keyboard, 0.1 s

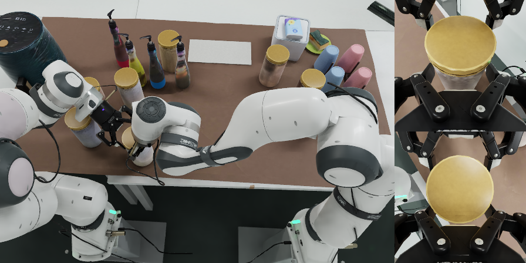R -184 938 414, -23 96 16, 53 -1 85, 82. L -225 948 439, 66 61 -44, -54 -1 -84, 82. Camera 1077, 0 90 44, 100 0 0

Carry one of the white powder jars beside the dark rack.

R> x1 L> x1
